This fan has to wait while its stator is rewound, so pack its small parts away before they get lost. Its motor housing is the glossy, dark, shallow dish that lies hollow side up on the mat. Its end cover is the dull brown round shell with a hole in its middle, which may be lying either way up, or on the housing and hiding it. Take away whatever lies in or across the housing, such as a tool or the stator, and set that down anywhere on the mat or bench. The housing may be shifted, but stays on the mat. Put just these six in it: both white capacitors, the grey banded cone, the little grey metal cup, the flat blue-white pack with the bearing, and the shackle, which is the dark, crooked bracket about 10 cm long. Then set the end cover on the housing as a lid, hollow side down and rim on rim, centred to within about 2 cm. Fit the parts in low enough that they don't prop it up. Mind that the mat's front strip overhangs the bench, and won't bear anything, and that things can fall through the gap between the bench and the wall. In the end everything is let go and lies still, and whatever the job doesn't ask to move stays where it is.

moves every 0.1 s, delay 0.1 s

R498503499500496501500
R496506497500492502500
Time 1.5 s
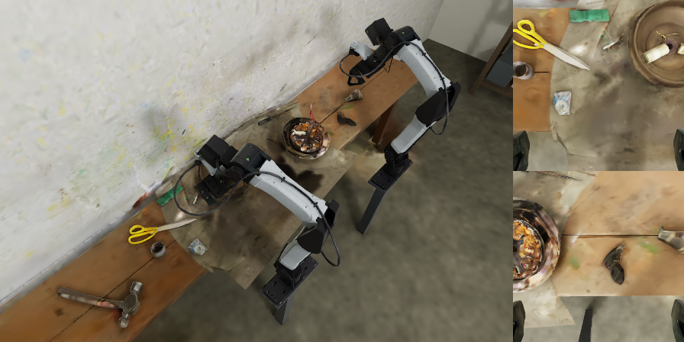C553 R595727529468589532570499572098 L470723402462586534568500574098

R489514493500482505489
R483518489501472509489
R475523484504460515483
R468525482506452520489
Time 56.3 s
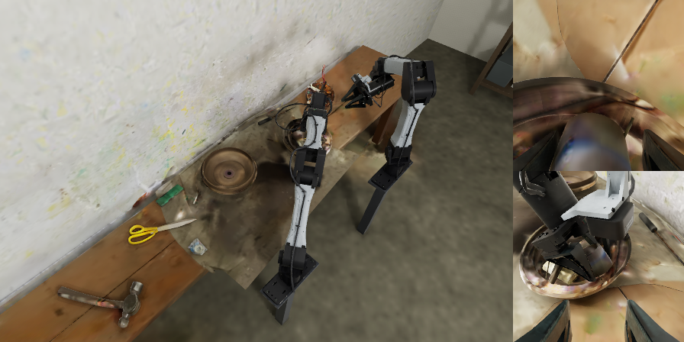C553 R589759528412540474472500596037 L561787520511582556598500481056

L499496498
L499495499
L499496500
L499495500
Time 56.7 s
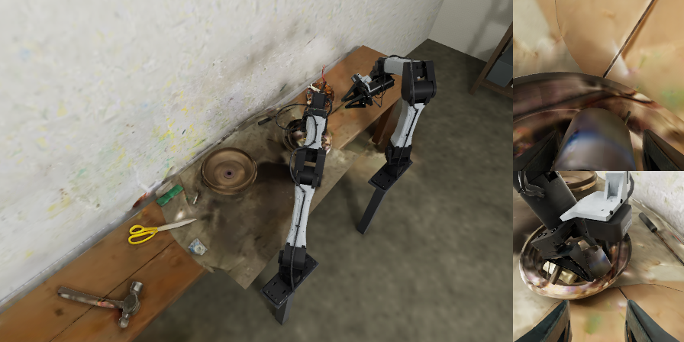C553 R589759528412540474472500596037 L561787520511583555598500480056

L500495500
L500496501
L500496503
L500496503
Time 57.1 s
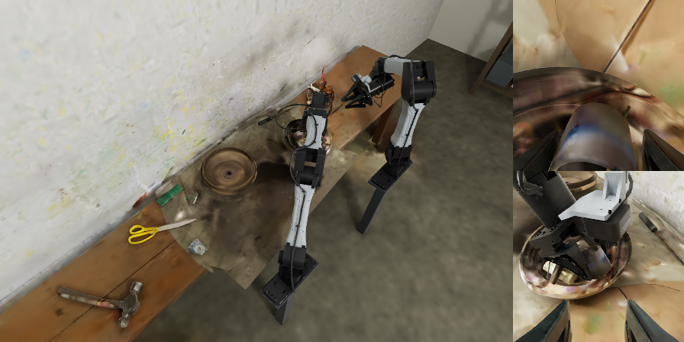C553 R590759528412540474472500596037 L561787519511583554598500480056

L501496503
L501496503
L501496503
L500497502
L500498502
L500499502
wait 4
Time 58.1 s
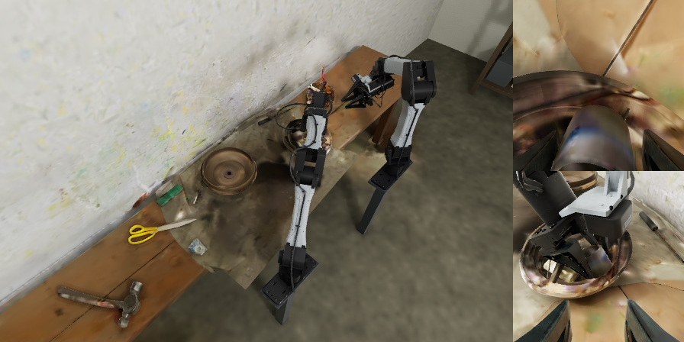C553 R590759528412540474472500596037 L561786519511583555598500480056

hold
hold
hold
hold
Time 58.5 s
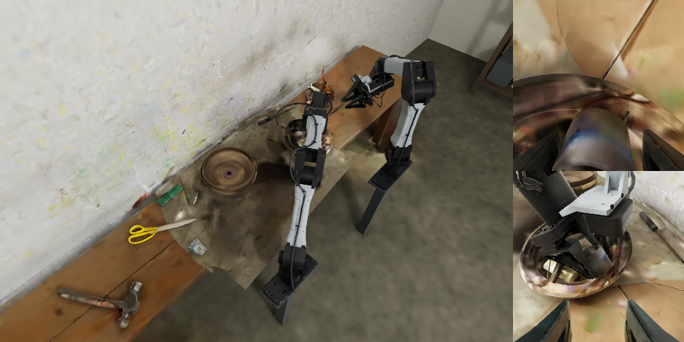C553 R590759528412540474472500596037 L561786520511582556598500480056

L500494499501500500500
L500487499503500499500
L498470497506500499500
L496452495508500498500
L486448485509498499500
L476453474507497499500
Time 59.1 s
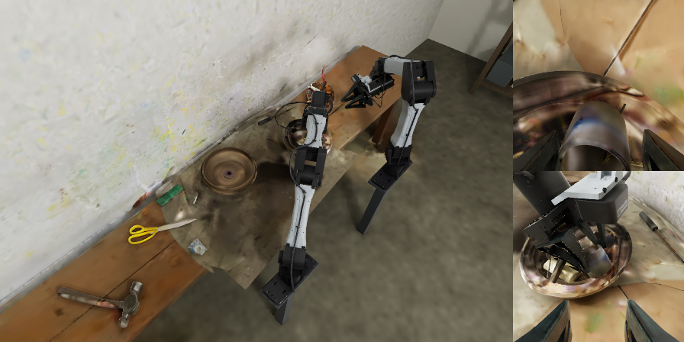C553 R590759528412540474472500596037 L561780518511581558598500480056

L460473456502495500500
L448486449500494501500
L442497443498493502506
L443498442497494502506
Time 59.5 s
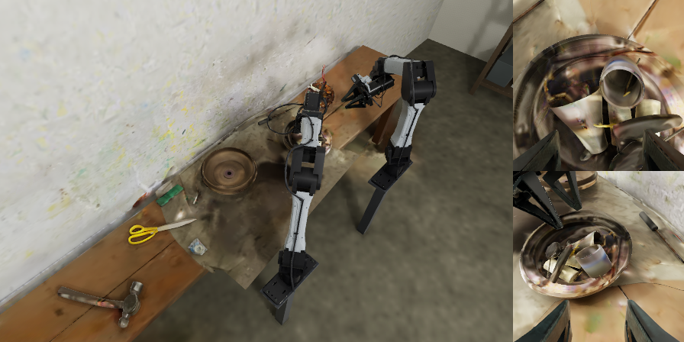C553 R590759528412540474472500596037 L549771502508581559599501486057

L446497441497495502506
L447496440497495502500
L448499437496495502500
L448501435495494502500
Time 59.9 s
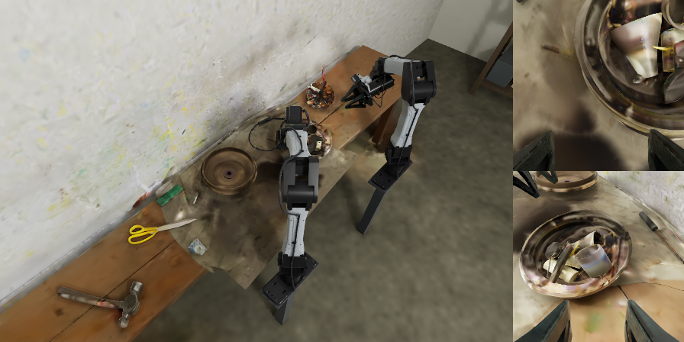C553 R590759528412540474472500596037 L530770482501583556600502495064

L449504434494493501500
L450506432493492500500
L450508429491491499505
L452510426490490498505
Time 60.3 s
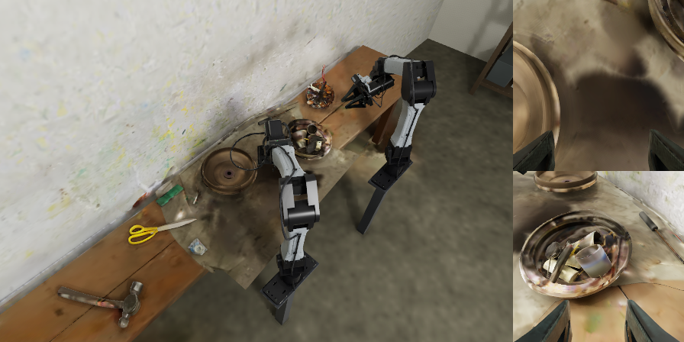C553 R590759528412540474472500596037 L512767462493584554600504507065

L453511425490489497500
L455512424490488496500
L457513424489486495500
L458513425489486494500
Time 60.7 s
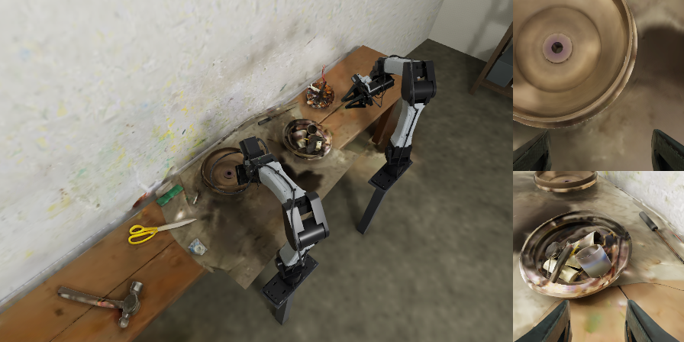C553 R590759528412540474472500596037 L493766440484586549597504525068

L460514425490485492500
L462515425491484491500
L464515426491484490500
L466514428492484490500
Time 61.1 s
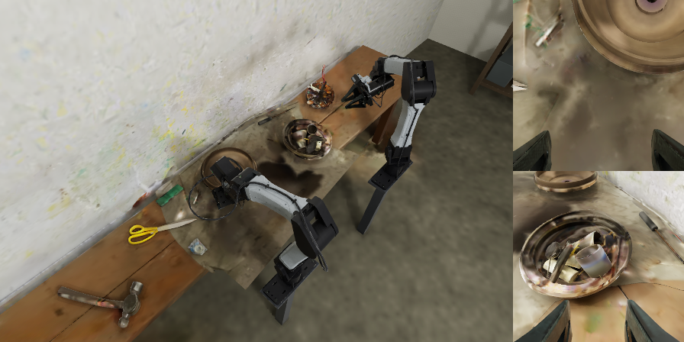C553 R590759528412540474472500596037 L474767417475589539588504548068

L465512431493484490500
L462509434494483490500
L465515445496486491500
L471522452497488492500
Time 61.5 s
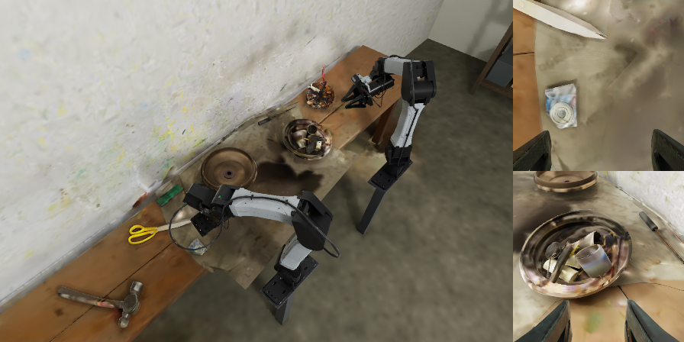C553 R590759528412540474472500596037 L458768393472592527573503568068

L486540472498495492500
L493551487500499494500
L500548497500502496500
L503542499501502496500
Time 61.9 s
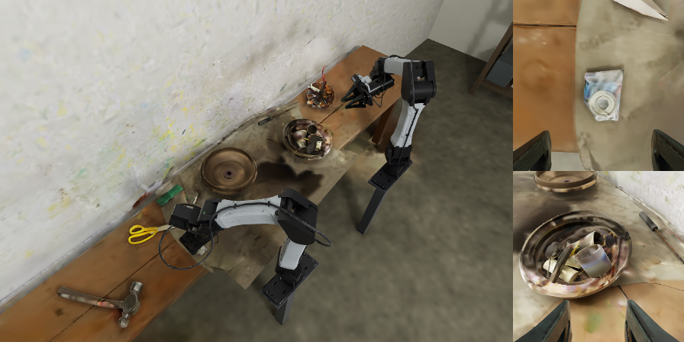C553 R590759528412540474472500596037 L452780383475594521567501575068

L500523500
L500514500
L503511500501501497500
L507513500501501495500
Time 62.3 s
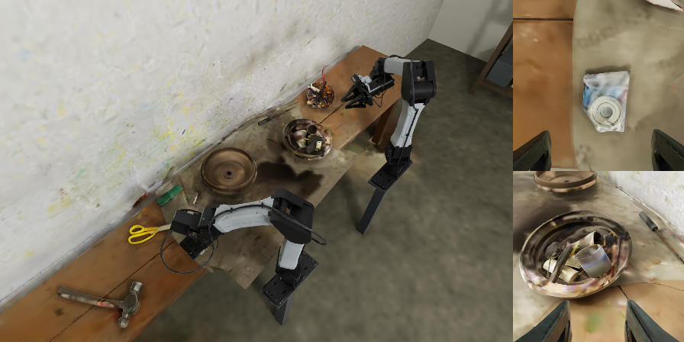C553 R590759528412540474472500596037 L451783383472594522567503574068

L509513499501501495500
L509512499500500495500
L506507499500500496500
L503503500
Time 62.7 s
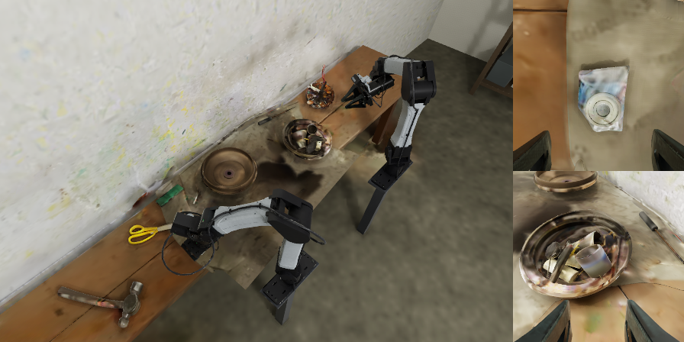C553 R590759528412540474472500596037 L452786383475594522567501574068

L502501500
hold
hold
L498505502499502498500
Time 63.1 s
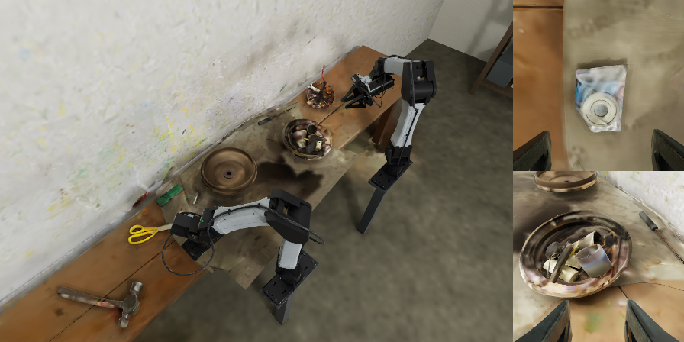C553 R590759528412540474472500596037 L452786383476594522567500574068

L494510505498503498500
L488522509496506497500
L482528513495508497500
L481524512496507501500
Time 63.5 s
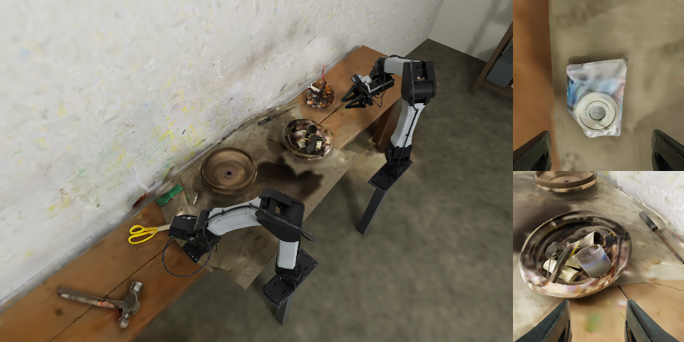C553 R590759528412540474472500596037 L453792384484596521569496572068

L484519507497504504500
L487507503498502506495
L492506501498501504495
L496504500498501502492
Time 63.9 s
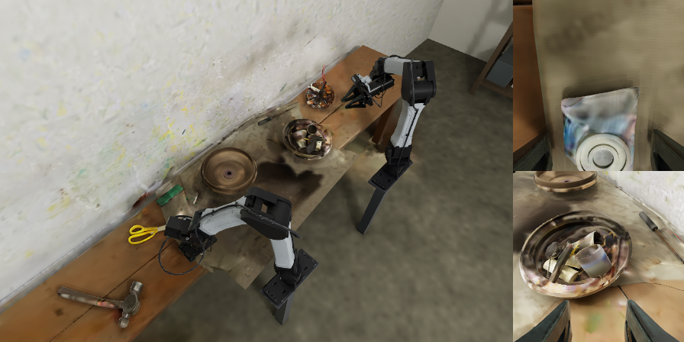C553 R590759528412540474472500596037 L449798386484596521572497569064

L498504500498501501492
L499504500497501501492
L500504501498501500492
L502504501498501500492
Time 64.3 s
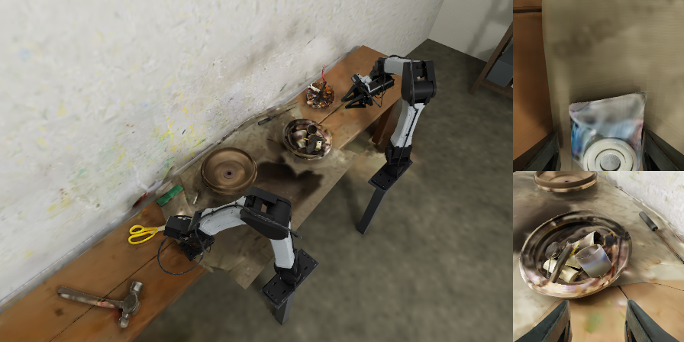C553 R590759528412540474472500596037 L448798386482596520572499570053

L503504501499501499492
L504505502499501499492
L505505502499501498492
L505505501499501498492
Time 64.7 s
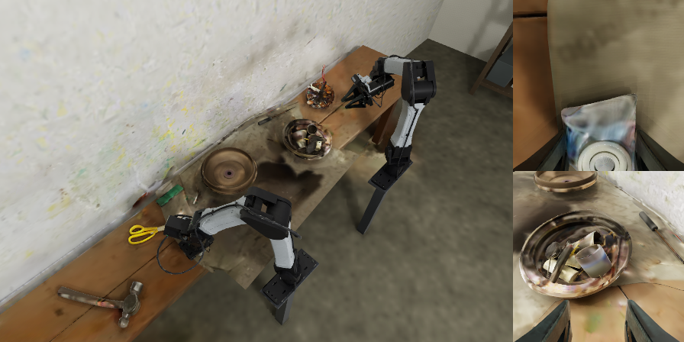C553 R590759528412540474472500596037 L447797386481596520572500569045

L505505501499501498495
L505505501499501498495
L505505501499501498506
L505505500
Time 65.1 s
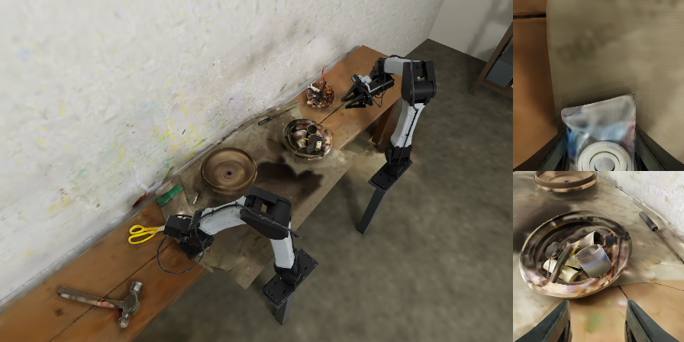C553 R590759528412540474472500596037 L447797386481596520573500569045

L505505500
L505505500
L505505500
L505505500
L505505500
L505505500
L505505500
L505505500
L505505500
L505505500
L505505500
L505500500
L505494500
L505480500
L504464499
L502442500
L498422501501500503500
L509424515501503505500
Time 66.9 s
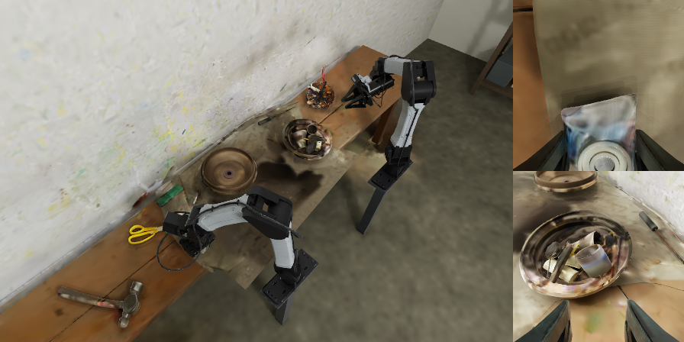C553 R590759528412540474472500596037 L449791387487597519573497568045

L524439527501506503500
L545464543500511500500
L553479551500512499500
L554484555500512501500
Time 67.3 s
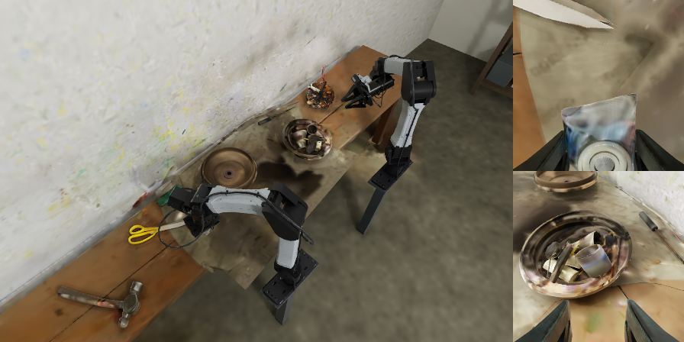C553 R590759528412540474472500596037 L457777398487597521582499557045

L553486555501511502500
L550486555501509503500
L547487555502508503500
L546487557503506503500
